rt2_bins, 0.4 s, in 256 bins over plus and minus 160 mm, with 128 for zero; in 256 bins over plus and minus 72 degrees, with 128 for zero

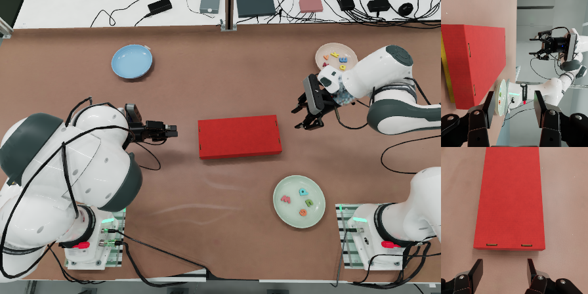R 357 -238 174, -4 46 -89, 100 7 -1, 60. L 325 213 151, 7 -99 -12, 1 -12 99, 49. Camera -12 26 938, 33 2 -94, -1 -100 -2

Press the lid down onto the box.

0 128 128 128 128 128 128 81 128 128 128 128 128 128 112
